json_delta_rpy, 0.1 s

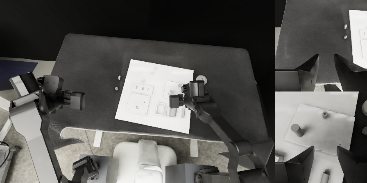R 377 -167 71, 56 9 -82, 16 -99 0, 36. L 266 337 262, 63 -4 -77, -5 -100 1, 24. Camera 19 55 854, 43 2 -90, 8 -100 2

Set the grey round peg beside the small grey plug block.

{"right": {"position": {"x": 4.9, "y": 12.7, "z": 2.9}, "rotation": {"roll": 0.0, "pitch": 0.2, "yaw": 1.9}, "grip": 0.43}, "left": {"grip": 0.29}}
